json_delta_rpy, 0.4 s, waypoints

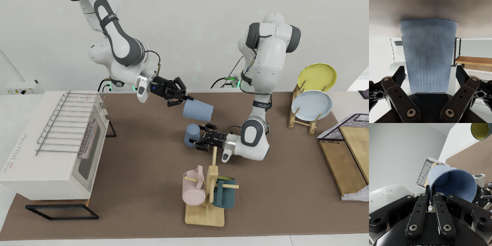R 475 -6 314, 42 90 -12, 36 -29 -89, 6. L 473 15 71, -44 -88 -18, 89 -45 1, 88. Camera 1051 -58 916, -61 3 -80, 4 100 1

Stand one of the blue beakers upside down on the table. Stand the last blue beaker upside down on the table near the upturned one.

{"right": {"position": {"x": -0.2, "y": -0.2, "z": 0.2}, "grip": 0.00}, "left": {"position": {"x": 30.7, "y": 58.8, "z": 52.8}, "rotation": {"roll": -0.4, "pitch": 0.5, "yaw": 0.3}}}
